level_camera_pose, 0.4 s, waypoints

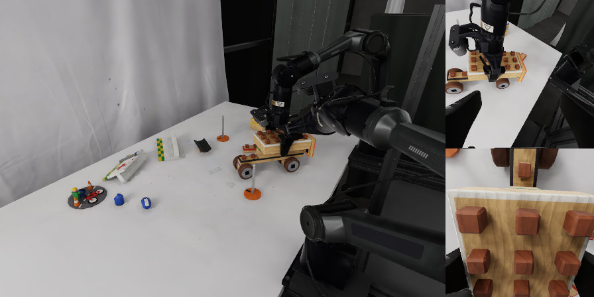R 176 401 787, 0 100 -1, -27 1 96, 96. L 231 249 600, 17 47 87, 96 -27 -4, 99. Camera 497, 0 47 88, 100 0 0
R544600447500600499473501596096 L558562400517547587596473496099

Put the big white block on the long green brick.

R544600446501600499473501596100 L558562400517547587596473496100
